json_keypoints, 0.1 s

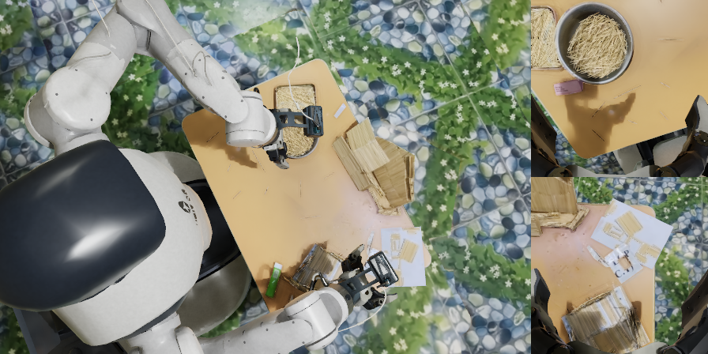R 453 -254 169, 79 10 -60, 13 -99 0, 126. L 372 107 164, 35 -12 -93, -32 -95 1, 126. Camera 227 -128 1431, 5 14 -99, 92 -38 0
{"right": {"points": [357.8, -266.1, 240.5, 443.8, -181.4, 168.6, 462.4, -326.4, 168.7]}, "left": {"points": [330.6, 122.1, 275.3, 349.1, 38.1, 164.2, 395.7, 176.7, 163.4]}}

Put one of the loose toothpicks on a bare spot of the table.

{"left": {"points": [331.2, 123.8, 275.2, 350.6, 40.7, 163.5, 396.5, 179.5, 163.9]}}
